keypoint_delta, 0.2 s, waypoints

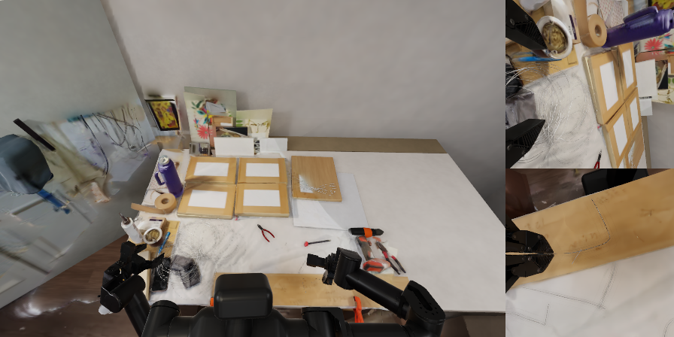R 367 1217 354, 0 100 0, 28 0 96, 1. L -459 1113 466, 35 59 73, 91 -1 -42, 103. Camera 1275, 1 74 67, 100 -1 0

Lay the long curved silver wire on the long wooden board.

R485516475502500502501500493
